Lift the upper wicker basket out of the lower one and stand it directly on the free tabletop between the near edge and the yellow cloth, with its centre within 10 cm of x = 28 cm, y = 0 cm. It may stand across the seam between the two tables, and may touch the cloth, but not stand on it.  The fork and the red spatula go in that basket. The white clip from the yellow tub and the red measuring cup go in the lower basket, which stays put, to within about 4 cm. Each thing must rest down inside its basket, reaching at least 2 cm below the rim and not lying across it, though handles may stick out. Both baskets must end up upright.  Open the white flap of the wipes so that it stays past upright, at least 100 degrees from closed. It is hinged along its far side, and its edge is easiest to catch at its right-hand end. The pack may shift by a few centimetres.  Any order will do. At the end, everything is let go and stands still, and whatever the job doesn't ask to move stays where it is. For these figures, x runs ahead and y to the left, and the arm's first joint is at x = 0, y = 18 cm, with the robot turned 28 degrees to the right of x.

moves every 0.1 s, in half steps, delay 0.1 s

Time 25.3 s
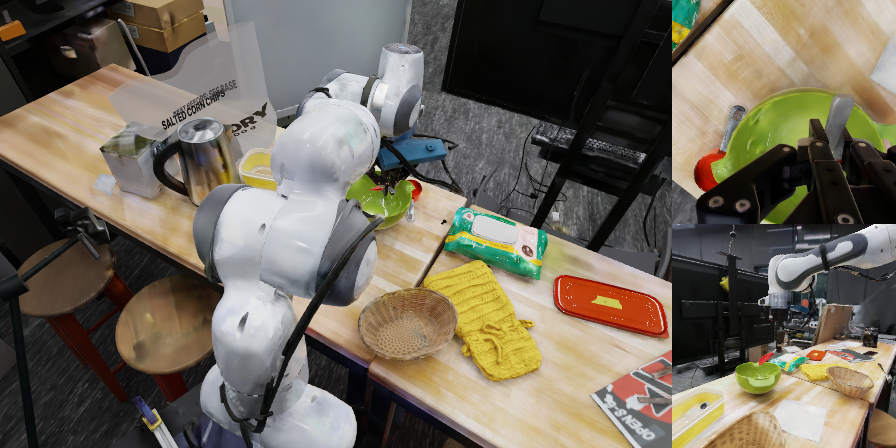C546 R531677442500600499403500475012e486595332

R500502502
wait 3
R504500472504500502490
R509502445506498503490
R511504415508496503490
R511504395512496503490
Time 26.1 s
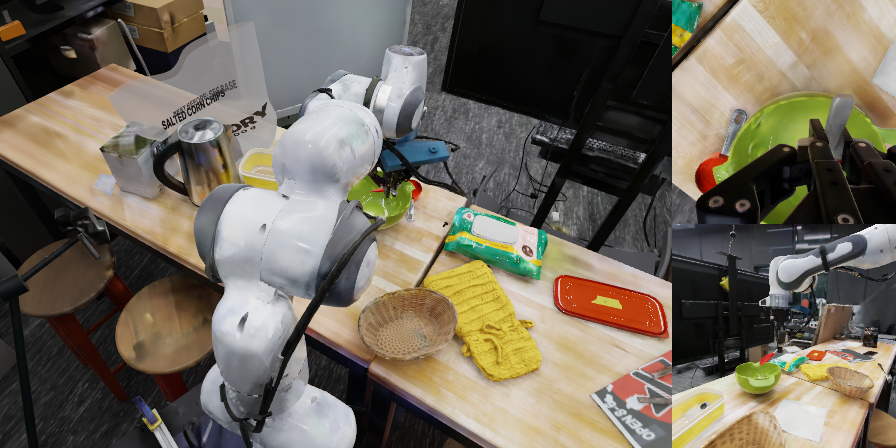C546 R533677439499600499403499474012e485595329

R508502386514496503490
R506502382516496501490
R504506384518496502490
R502508386518496502490
R502512388518496502490
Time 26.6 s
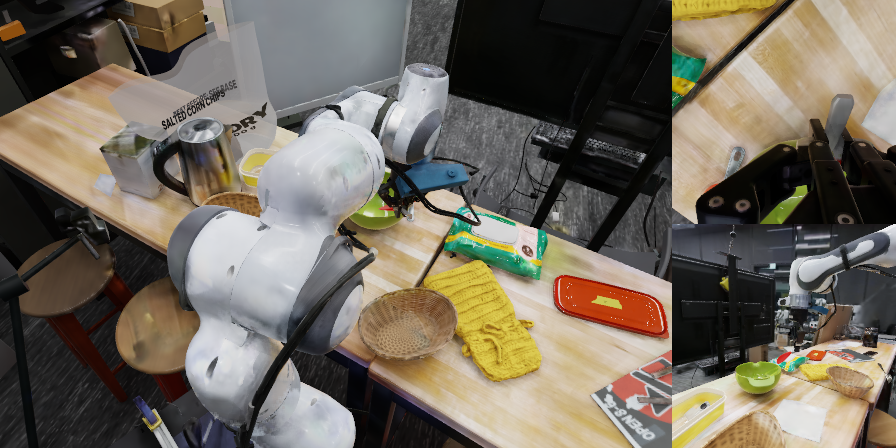C546 R537677421497600503404498472012e480593315

R502512388518496502490
R502512390518496502490
R501512392518496502490
R501512394520496502490
R501514396520496502490
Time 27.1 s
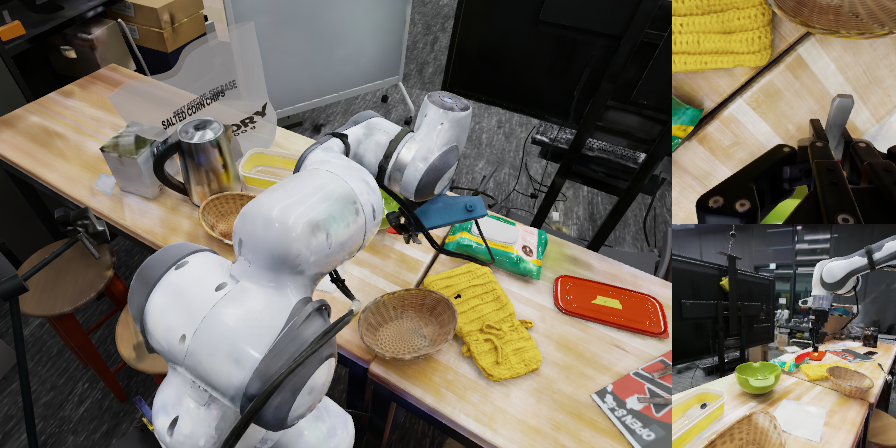C546 R541677402495600508405498470012e474594300

R501514398520496502490
R501514398518496502490
R503514398518494500490
R503516398516494499490
R503518396514494499490
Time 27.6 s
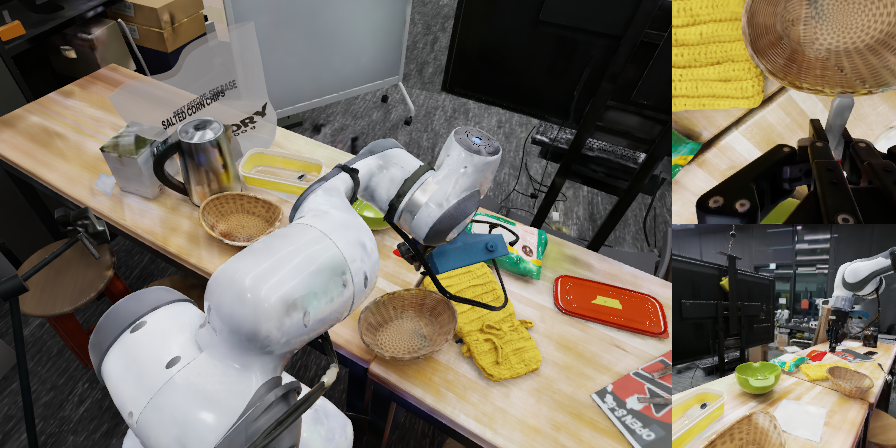C546 R544677384492598516405498468012e467598287

R501520394514494499490
R499534398512494499490
R496546401512492501490
R493564421510494501490
R491578441506494499490
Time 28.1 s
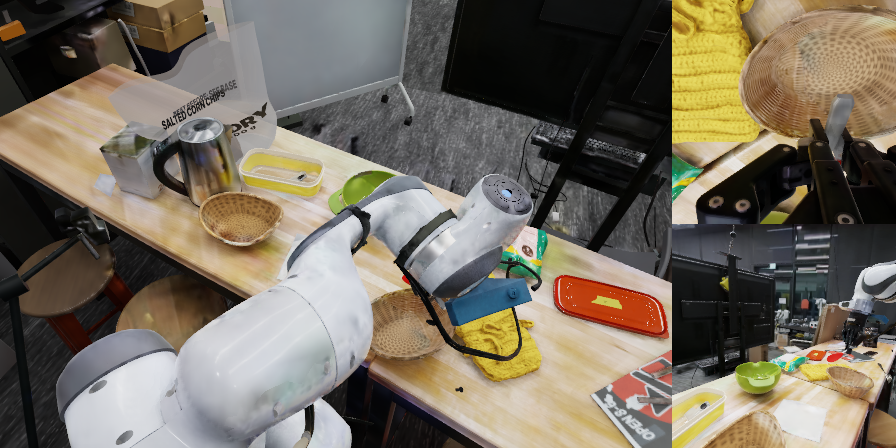C546 R547681366490597522406498467012e461602278

R489588465504494496490
R491594483505496494490
R493574493505496494490
R494570495504496496490
R496564496502498496490
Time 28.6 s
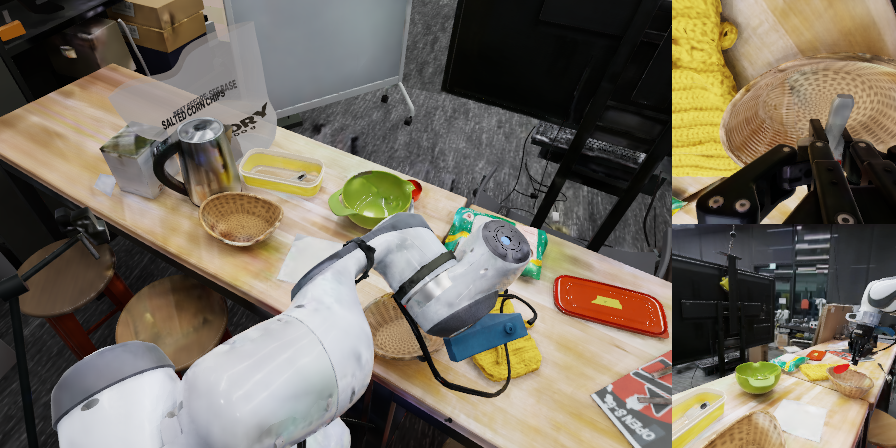C546 R546693362489597523406498466012e460604276

R500564498
R500554498
R500550498502496496490
R500544498503496494490
R498542498503496494490
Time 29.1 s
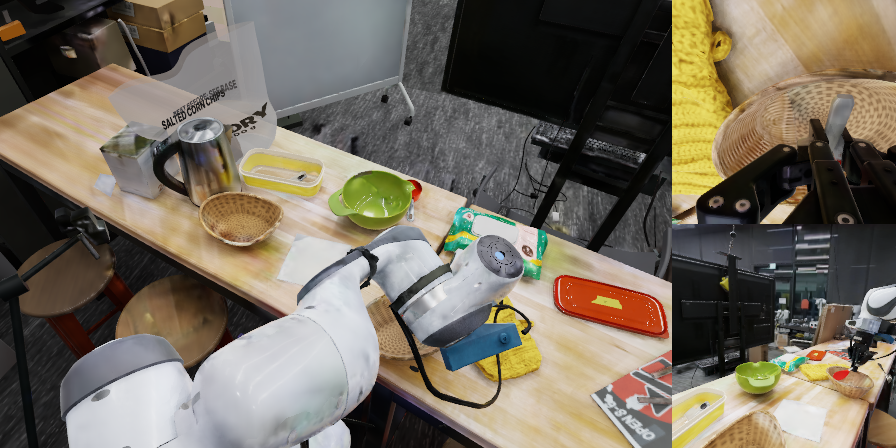C546 R546699362489597523406498466012e461603277

R498540498
R496540498
R498540498
R498534498
R498532498
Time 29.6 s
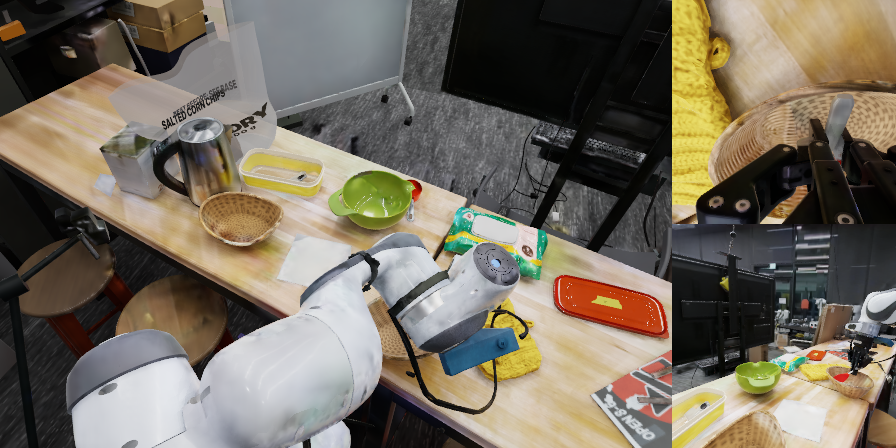C546 R546703362490597523406498466012e462602278

R498528498
R496526500
R496524500
R496522500502498496514
R496520500502498496513
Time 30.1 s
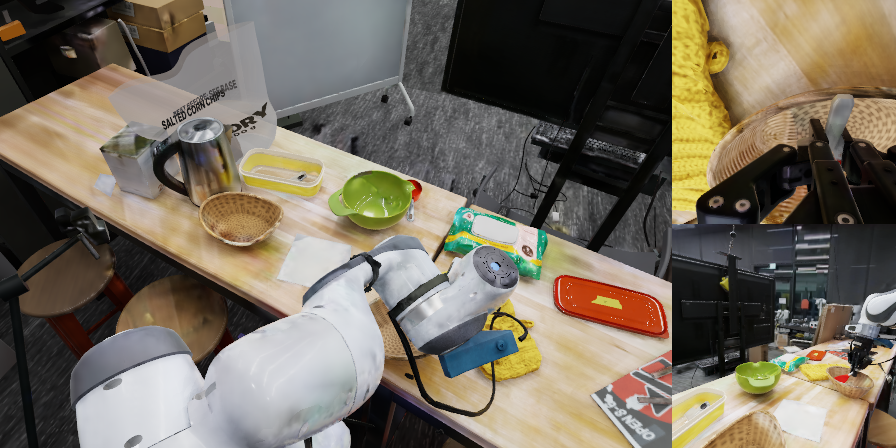C546 R546704362490597523406498466012e462602278

R496520500502498496513
R494518499
R494512501
R494504503
R495498506
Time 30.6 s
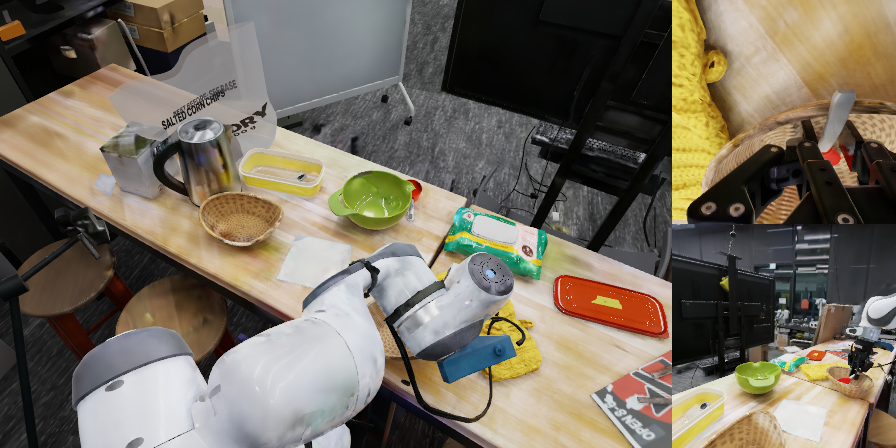C546 R546708361491597523406500465025e463602278

R497494506
R498494504
R498494502
hold
hold
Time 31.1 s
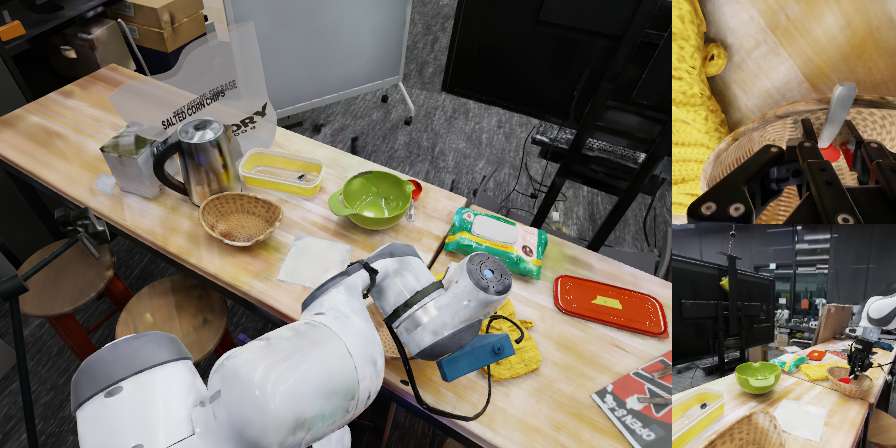C546 R546707362491597524407501465025e463603277

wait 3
R500486498
R500470498
R500444496
R503420494
R513414485498510502516
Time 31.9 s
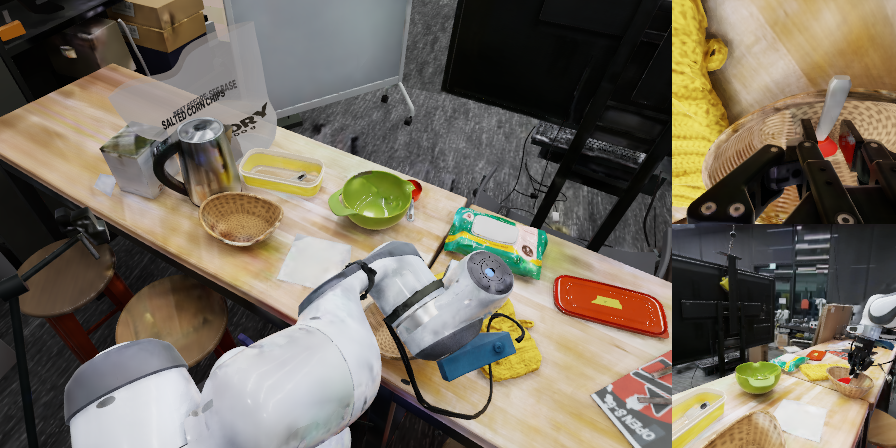C546 R546702361491596525407501464025e461604275

R520418476496518502516
R527442466492532503513
R532462457490544505500
R537482449487550507500
R541492445487554507500
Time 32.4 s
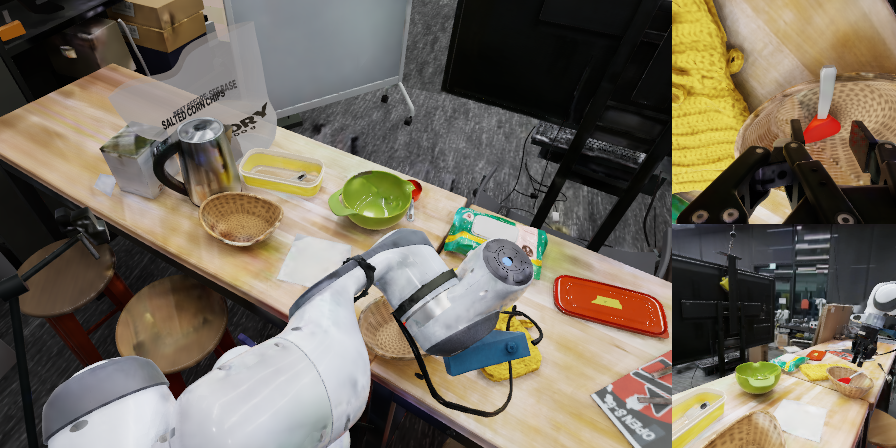C546 R550693357494596526402499483040e456606273

R545498442487556507500
R547502442485556507500
R551504442485556507500
R555506443485556507500
R557508445485556507500
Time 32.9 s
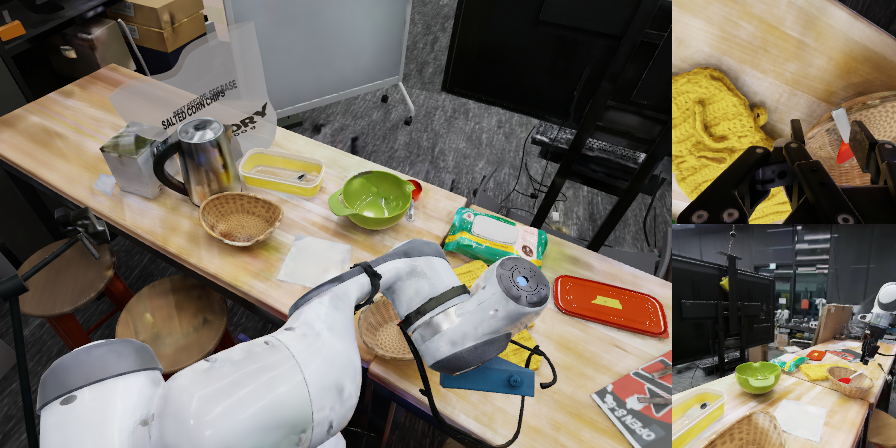C546 R556693347498597524402494517040e452605278

R561508445485558507500
R561508445485558507500
R563510445485558507500
R563510445488556505500
R563510445488556505500
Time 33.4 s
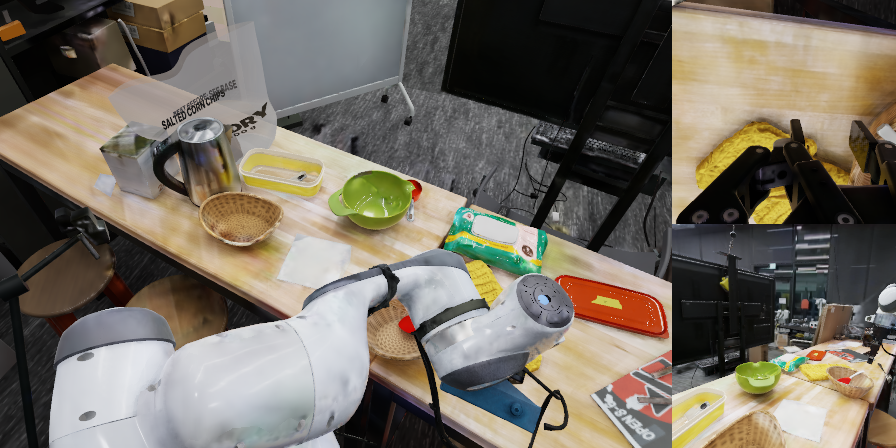C546 R564694337502598520414491551040e453602284

R563510445485556507500
R561510443485556507500
R563510445485556507500
R563512445487556507500
R563512445487558507500
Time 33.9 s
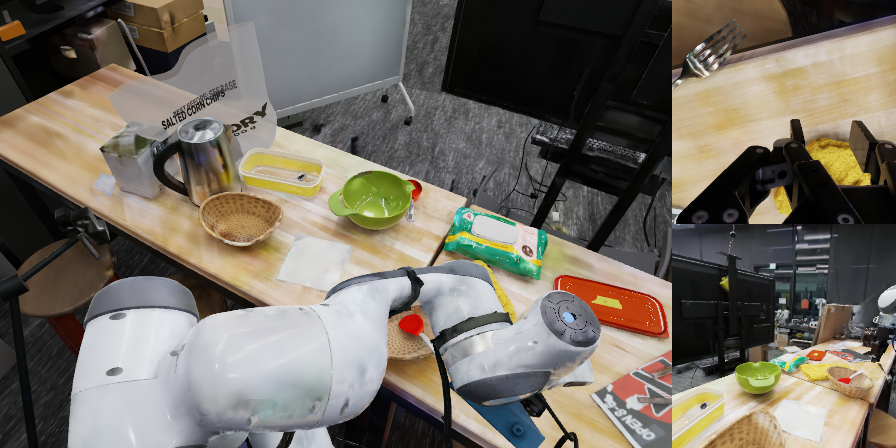C546 R572695327504599515437491577040e457598291

R563514443487558507500
R563514443487556509500
R563514445487556509500
R563514445487556509500
R563514445487556509500
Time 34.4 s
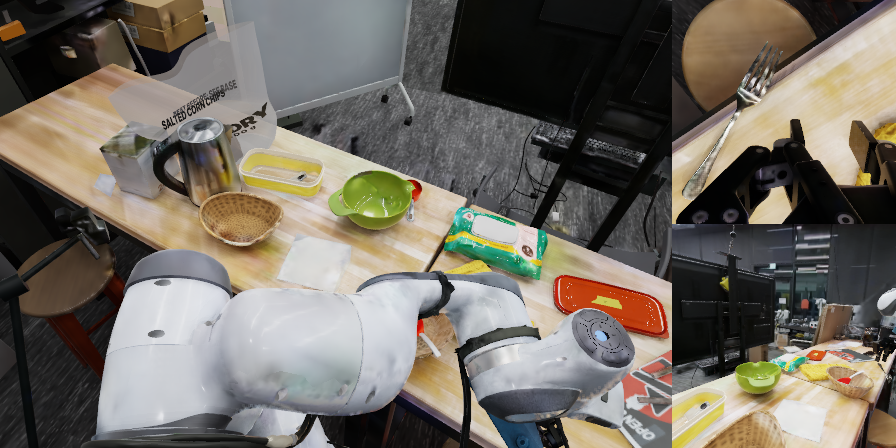C546 R580697316504600509469493595040e463595297

R561514449487554509500
R556514455487548507500
R549514462489540507500
R538512475492526505500
R534510479494522505500
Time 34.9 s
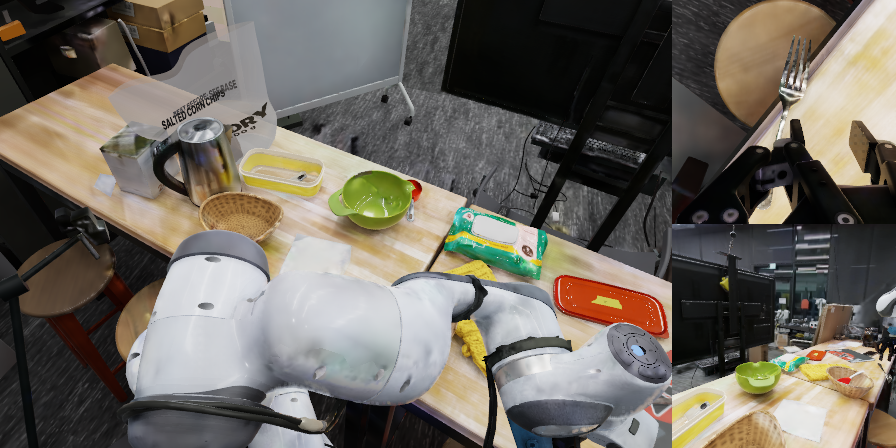C546 R587698308502600504496496600040e471594301

R532510483494520503500
R530508482494520503500
R529508484494520503500
R529510484494518503500
R529510484494518503500
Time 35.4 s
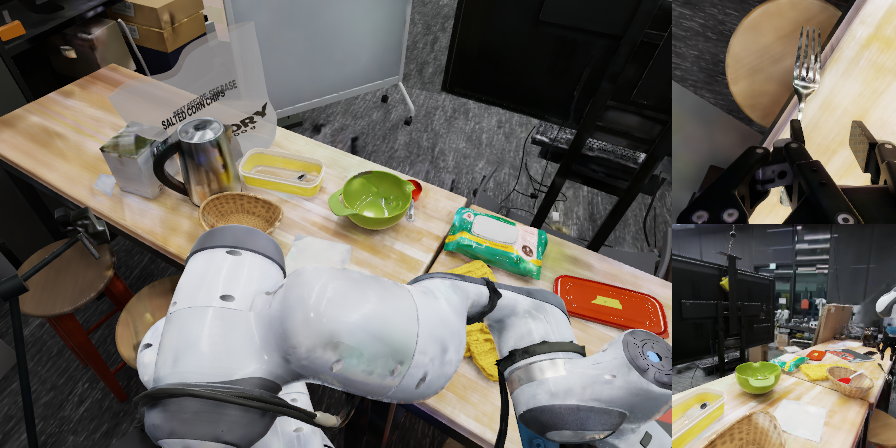C546 R589698305502600502508498600040e474593303

R527510486494514503500
R523510490496510504500
R520508496496506504500
R518508498496504504500
R516508499
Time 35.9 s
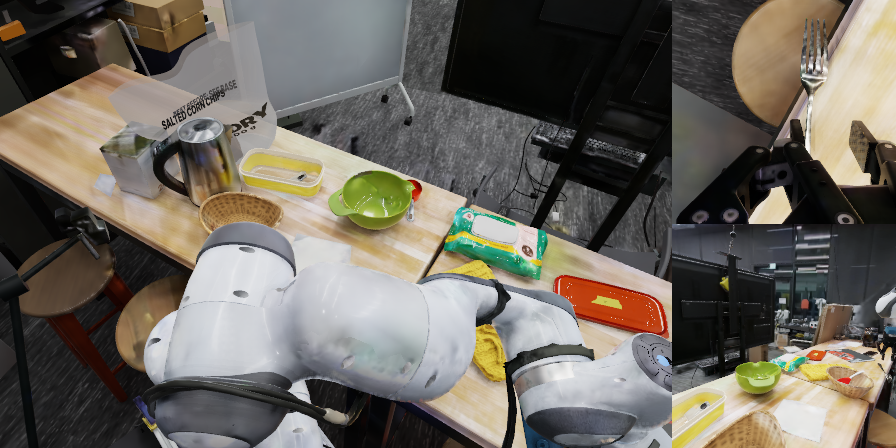C546 R591699304501600501513499599040e477593304

R514508499
R512508501
R508506501
R504502502
hold
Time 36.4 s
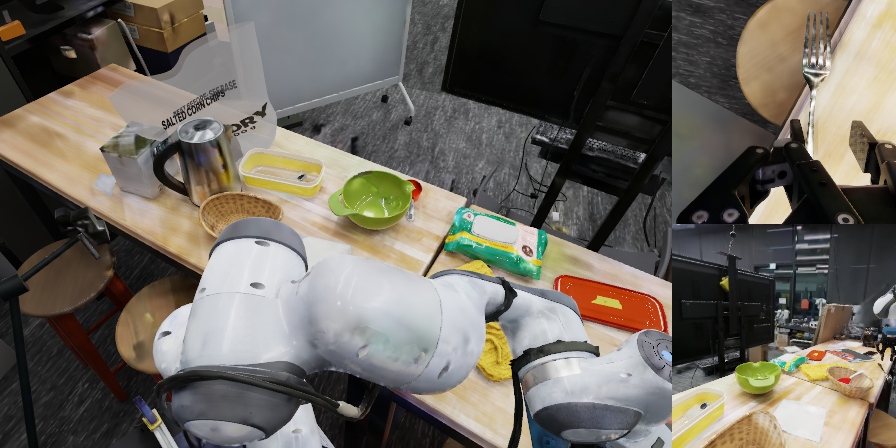C546 R593700303500600498514501599040e479593305

R498496502
R496496504
R496496504
R494498505
R494498503
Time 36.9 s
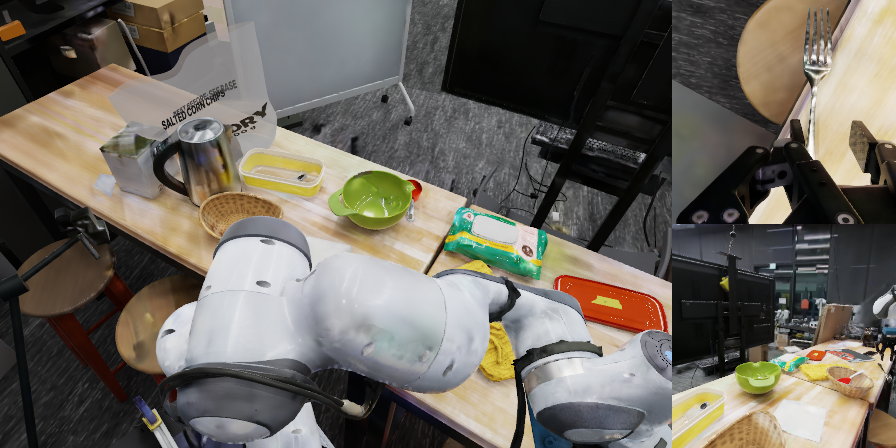C546 R593700303500600499515501599040e480593306

R494498503
R494498501
R496498502
R496498502
R496498502
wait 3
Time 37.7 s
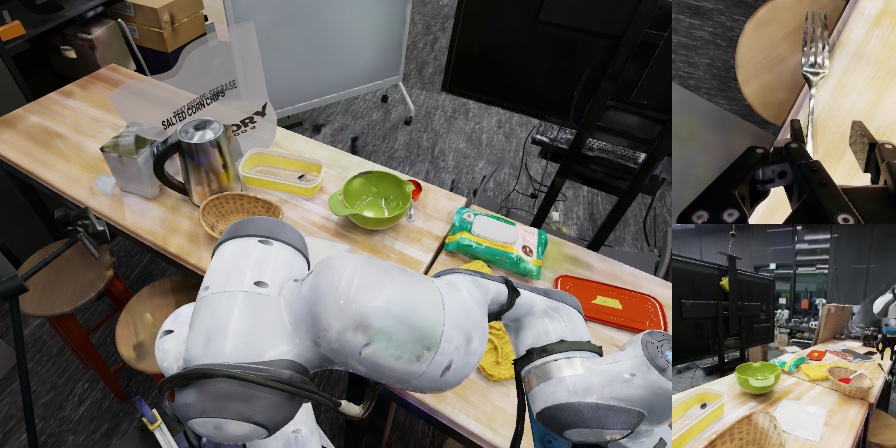C546 R593699303500600499515501599040e480593306

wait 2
R508530499500500500492
R518558498500502500492
R522576496500502500493
R527588492
R525582490
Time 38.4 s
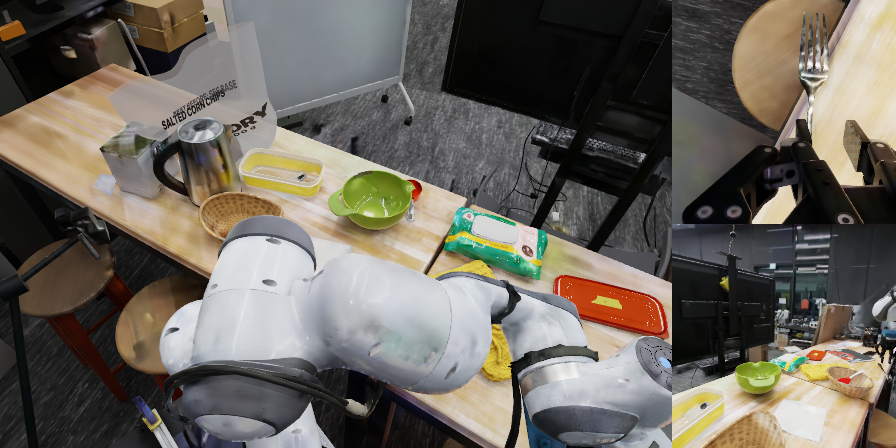C546 R593706304499600500515500599032e483593306

R523572490
R521554492
R519542494
R519530494
R517524493
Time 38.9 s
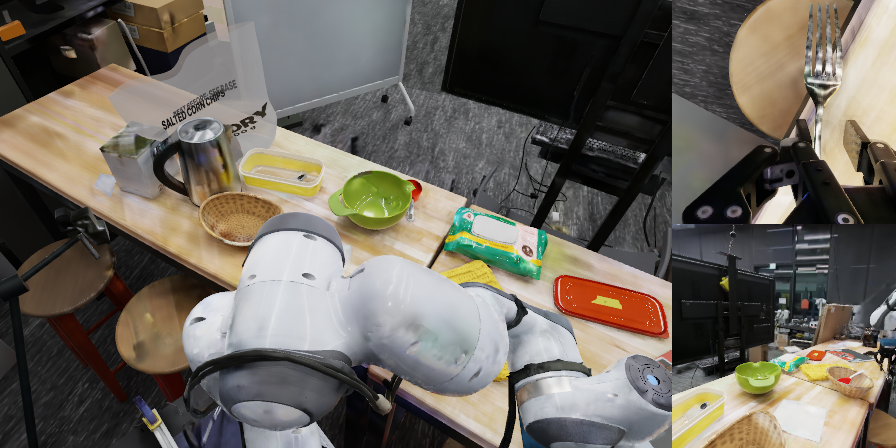C546 R594715304498600500516501599032e489594308

R517518493
R515516493
R515514493
R515514493
R517514493501500494469
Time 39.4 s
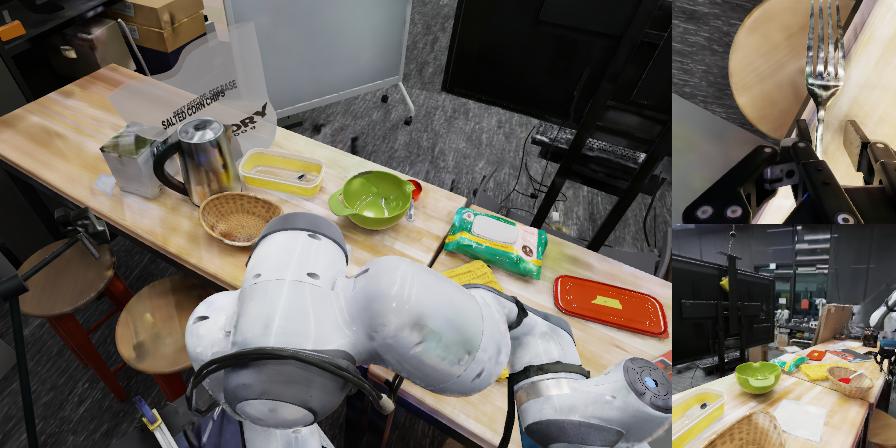C546 R594716304498600500516501599032e490594308

R517514493501500494469
R512500497500500496472
R506484503500500498482
R503456508500500500492
R501432512500500500494
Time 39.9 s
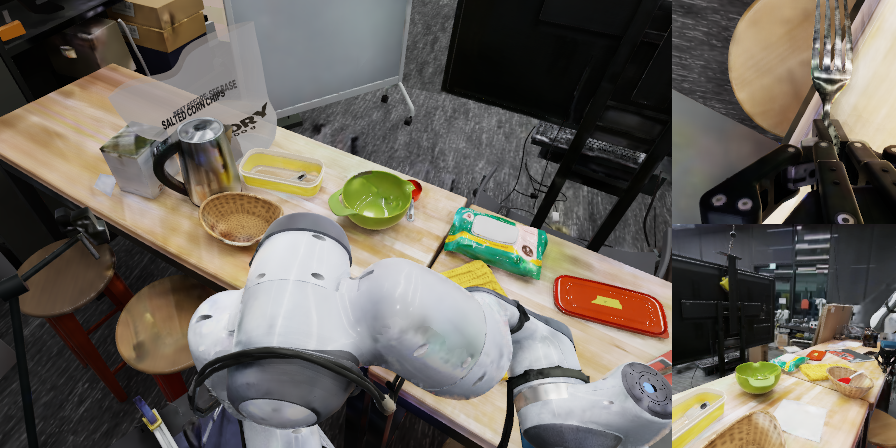C546 R596716303500600500515500599007e489594308

R499408514500500500494
R493394513498500502494
R489390511
R487390511
R488418505494504501494
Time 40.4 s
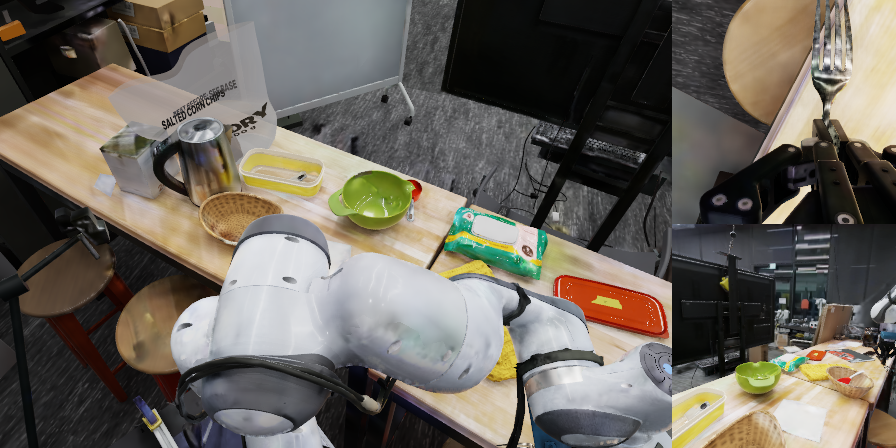C546 R596702306501600503514497599007e484593307

R488444499494504501494
R488468495492504503494
R491480491492504503494
R491484491492504503494
R493484491492504503494
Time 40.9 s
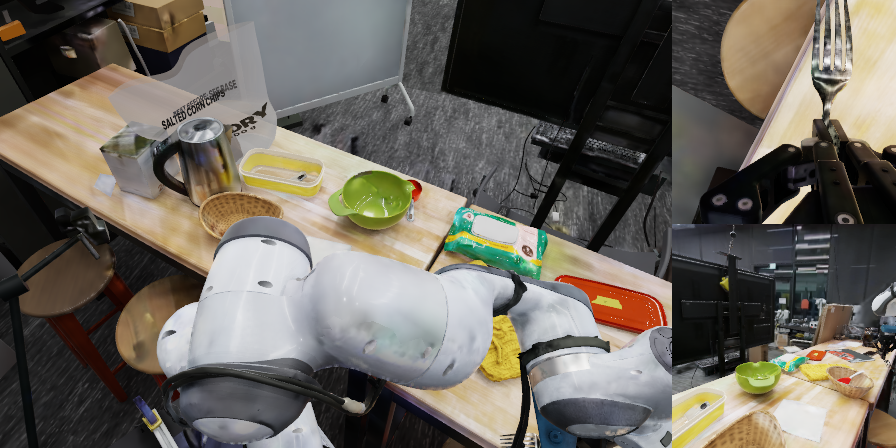C546 R595698307501600503514497599007e480593306

R494484495494504503494
R496486498
R498490498
R498496498
hold
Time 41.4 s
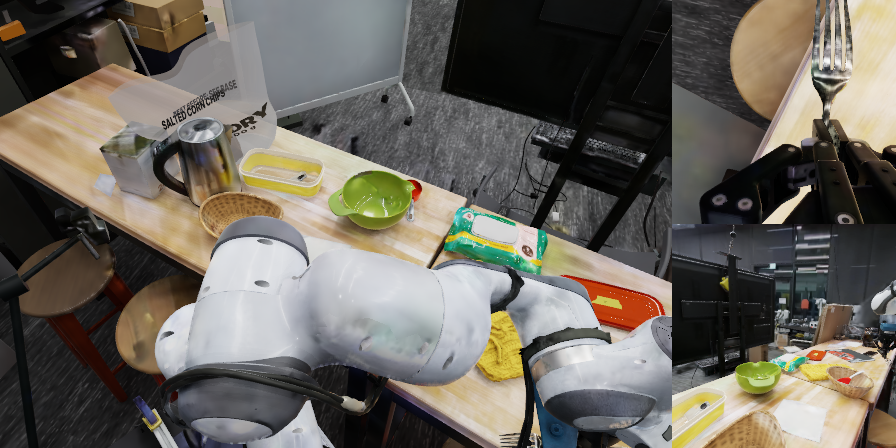C546 R595695306500600500516500599007e479593306

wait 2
R484498523500494498494
R468494545500488496494
R452492568501482494494
R439490579503480492494
R433490583503478492494
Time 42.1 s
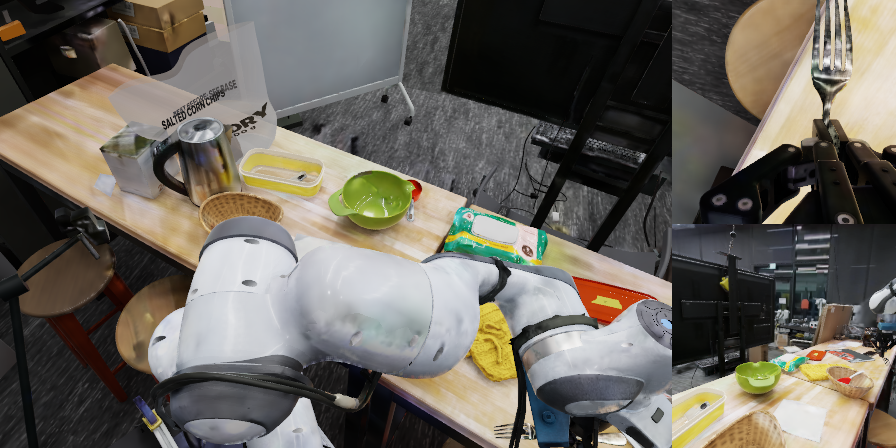C546 R591694314501600499509501600007e475593305

R431488580503478490494
R431490578503478490494
R433492579503478490494
R435492579503478490494
R435494579503478490494
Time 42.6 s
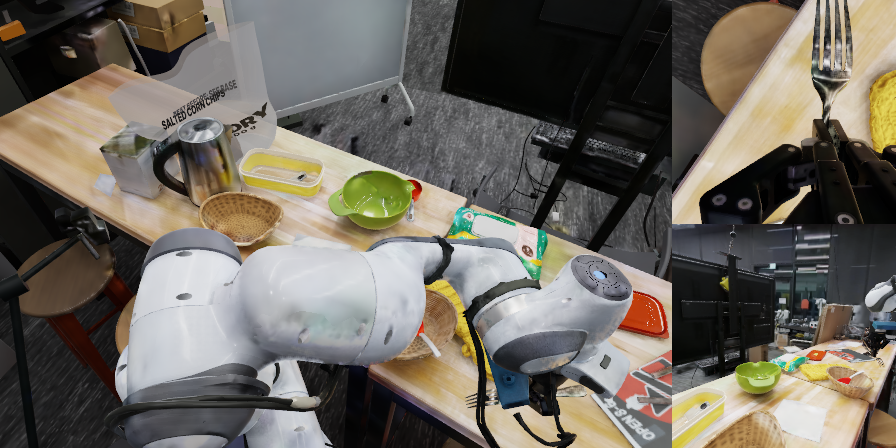C546 R580691329505600500495500600007e464595302

R437494579503478490494
R437494579505478490494
R437492579505478490494
R439492579505480490494
R439492581507480493494
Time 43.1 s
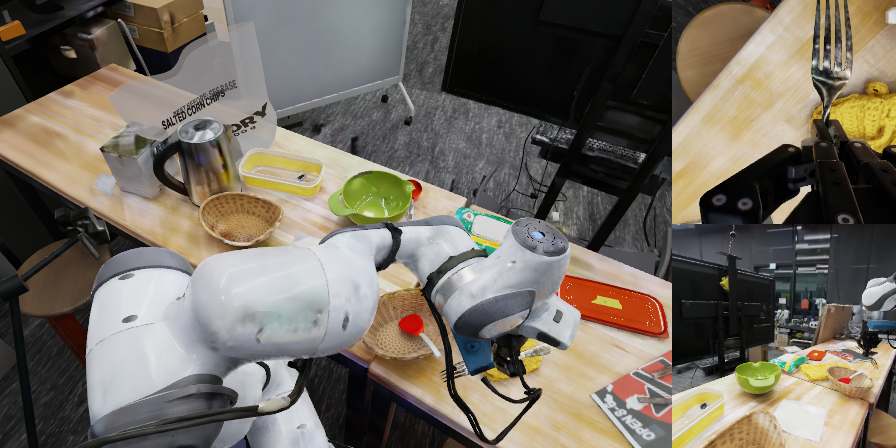C546 R570688343510600500481501598007e455597298

R437494583507478493494
R436496585507478493494
R434496587508478495494
R434506589508478495494
R436516587510478495494
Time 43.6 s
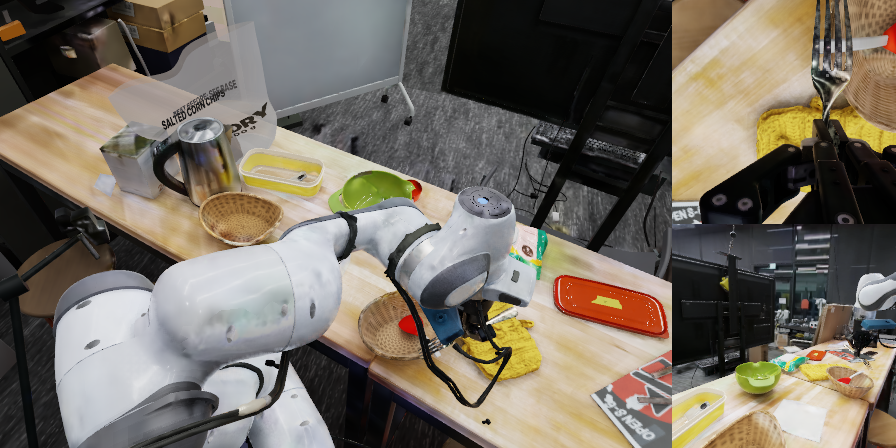C546 R560686357514599501467504594007e450600294

R443532579510484497494
R451546574510490497494
R460560565510494499494
R467568557510498499494
R478554542510500501494
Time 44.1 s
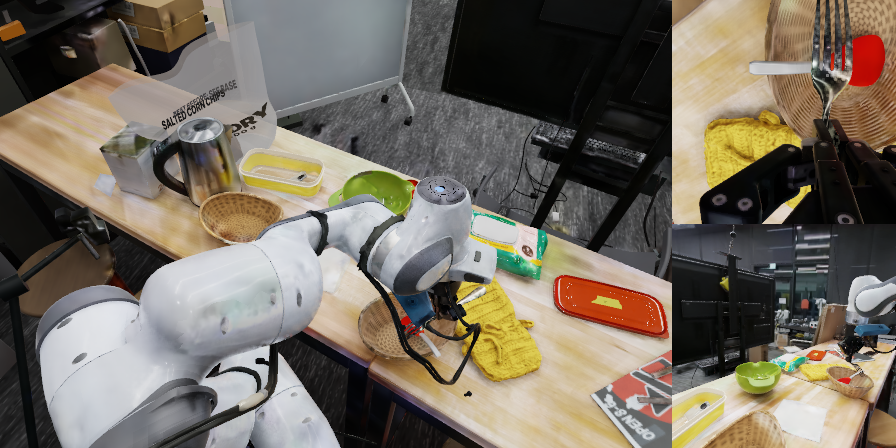C546 R551692368517599503460504592007e449600292

R483554539508500501494
R487550537508500503494
R487550537508500503494
R489542533508500503494
R491538531508500503494
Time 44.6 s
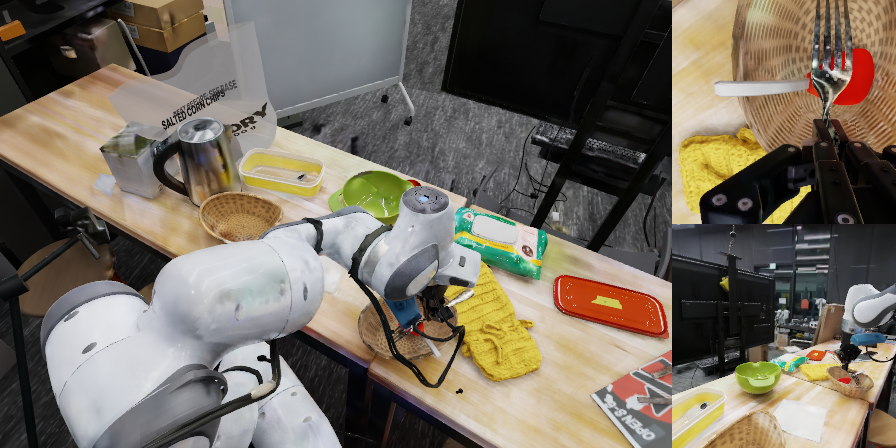C546 R549699371517599503460504591007e451599294

R491532529508500501494
R491532529510500501494
R492528527510500503494
R490528525508502503494
R492528525508502503494
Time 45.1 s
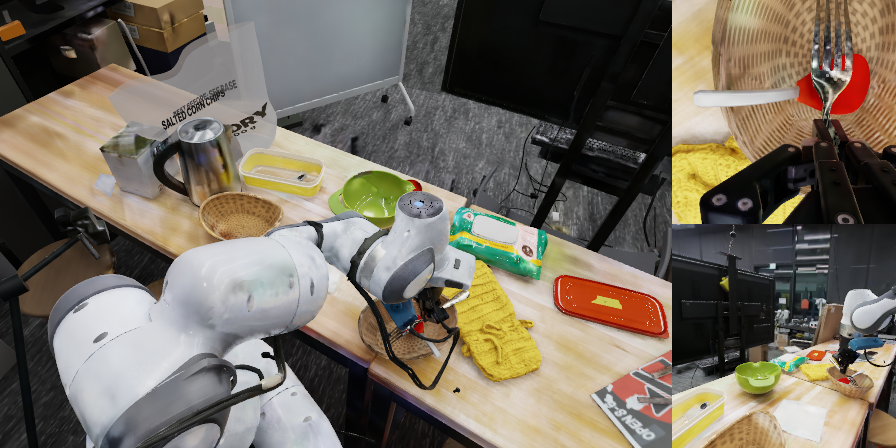C546 R548703372517599503460504591007e453598295

R492526525508500503494
R492526525508500503494
R494522524508500501494
R494518522508500501494
R494516520508502501522
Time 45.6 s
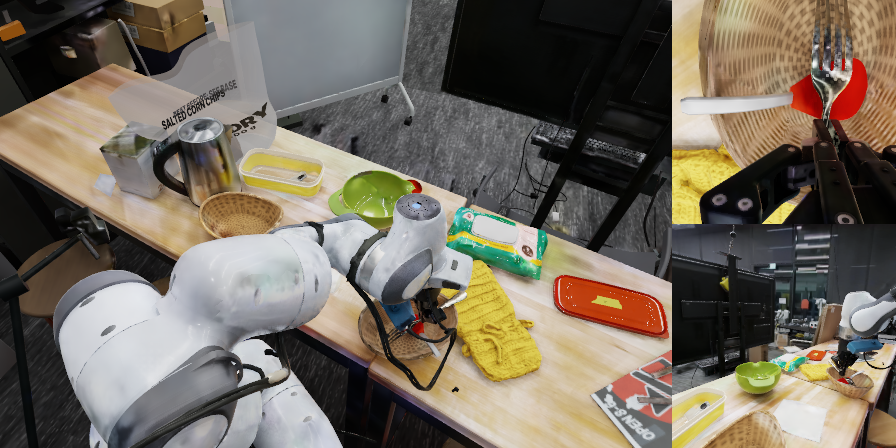C546 R548705373517599503459504591007e454598296

R494514518508502503522
R496512518508500503521
R496512518508500503511
R497512514508500503500
R497510508
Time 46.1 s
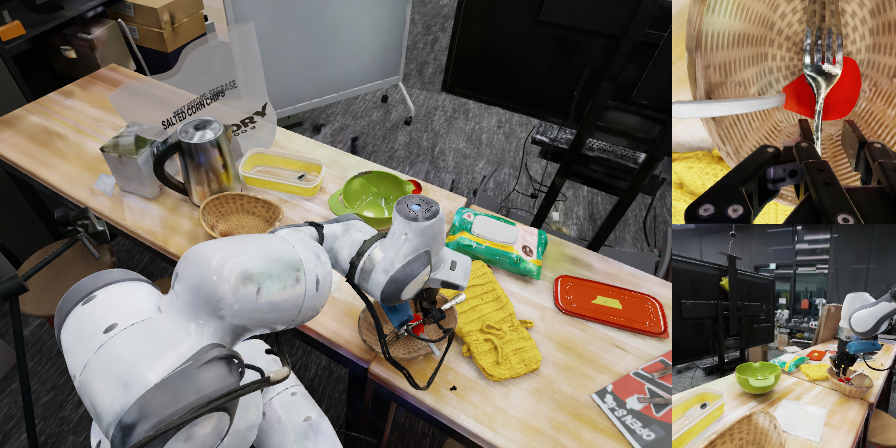C546 R547706375516599506461501592029e454598296

R498506504
hold
hold
hold
hold
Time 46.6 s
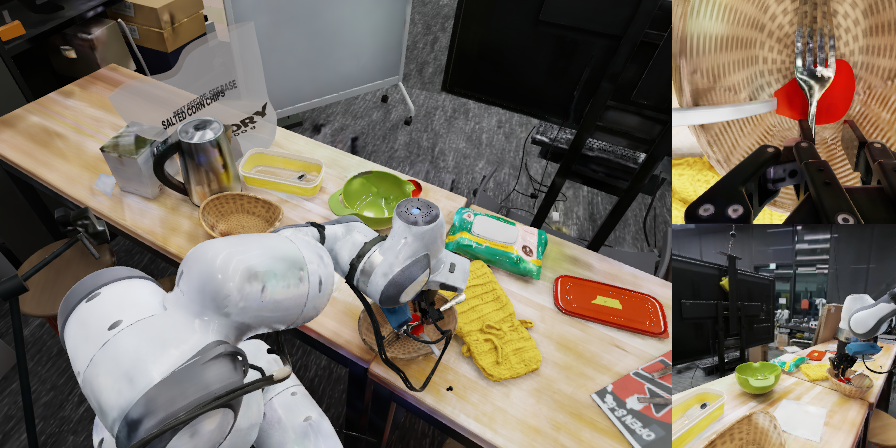C546 R547707376516599507460500592029e455597297

R502482498
R502468498
R502440498
R500414498
R505400506498500502540
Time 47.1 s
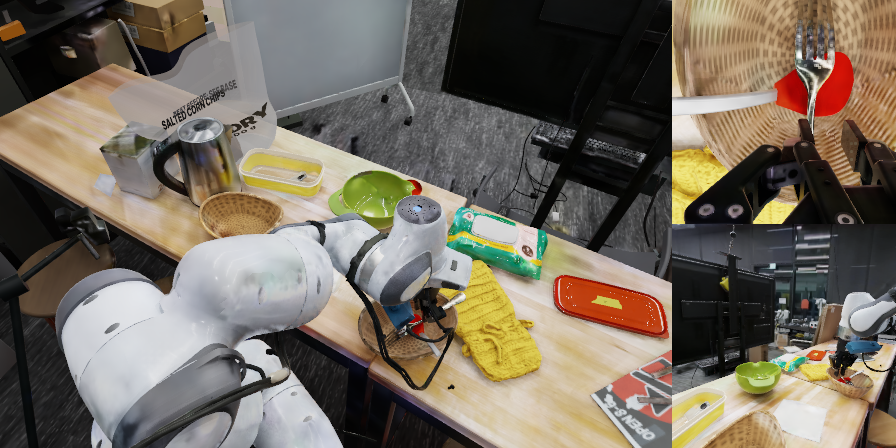C546 R548702376516598508460499592029e454598296

R515396515498500502540
R531420533499500506540
R546446546501500510540
R559476557501500514539
R569496564499500516530
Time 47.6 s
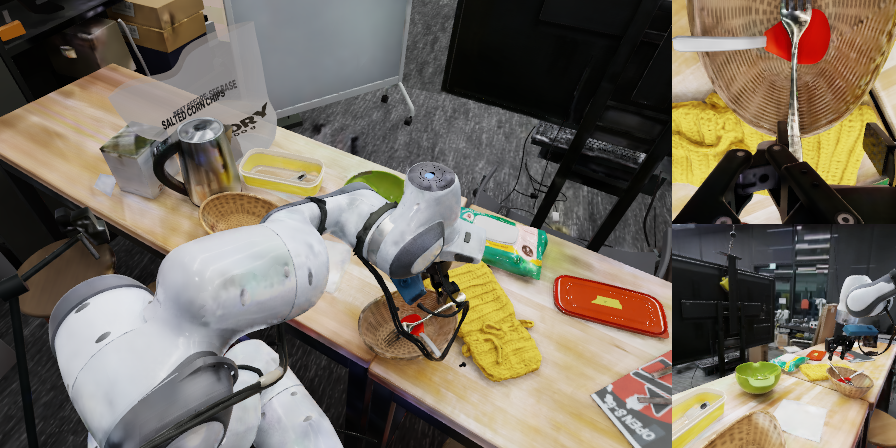C546 R553688382517598512459496591069e456597297

R574506571498500518520
R580508577499500516511
R581508579501500516500
R583506579501500514500
R583506579501500514500
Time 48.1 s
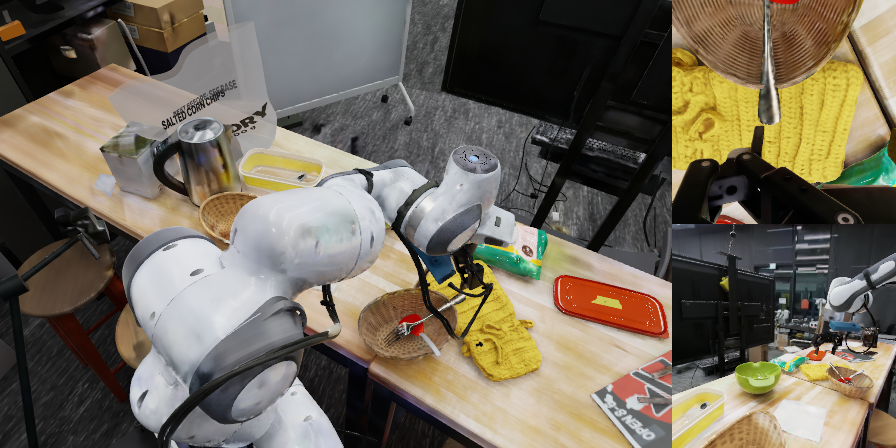C546 R565690394509599514460491591089e472593309

R581504579501500512500
R579504579501500514500
R577504579501500514500
R578502577501500514500
R578502577501500514500
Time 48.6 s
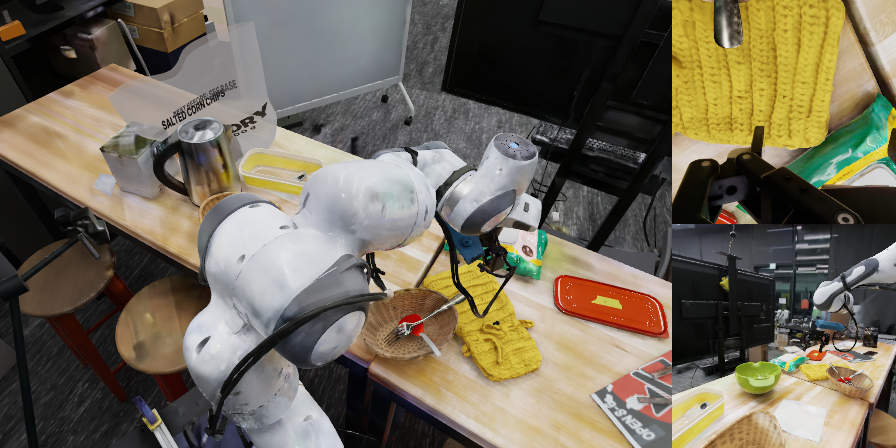C546 R579691408504598517461486591089e488594322

R576504577501500514500
R576504575499498516500
R576508575499498516500
R578512575501498514500
R574516571499500512500
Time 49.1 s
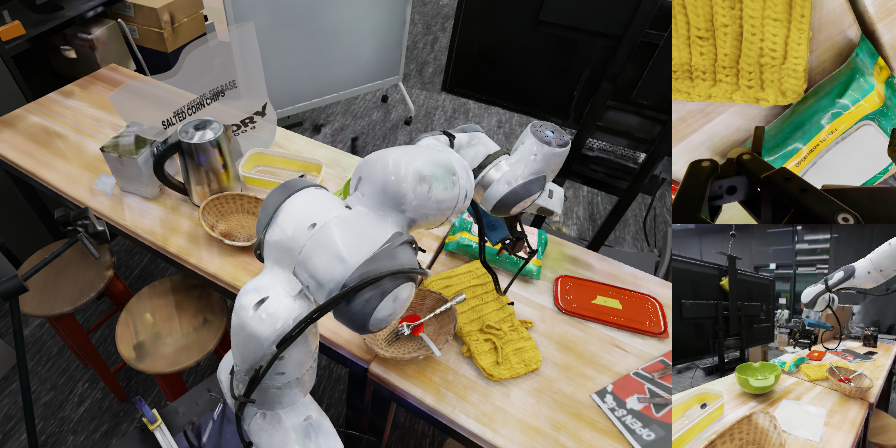C546 R592692421498598520461481590089e502599333

R567518562499500512500
R558516551499500510500
R541508534497500508500
R534504525497500508500
R527502518497500508500
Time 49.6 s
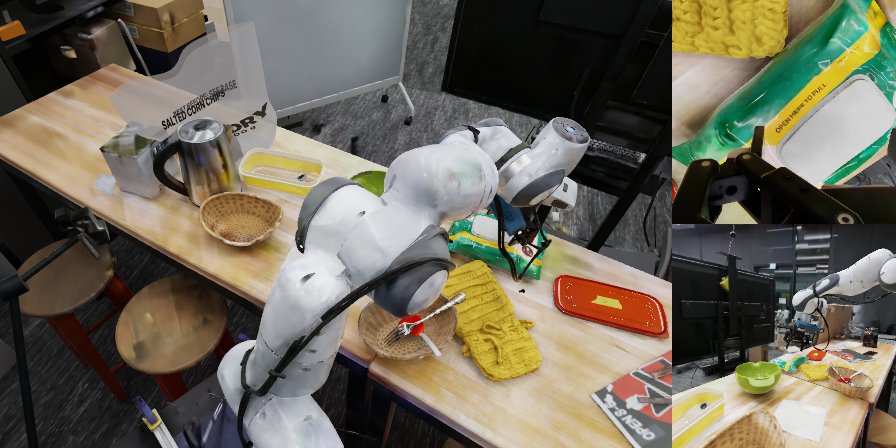C546 R601697430495598521462479590089e512606342

R525500516497500508500
R523502514497500506500
R521502512497500506500
R519502510497500506500
R517502510497500508500
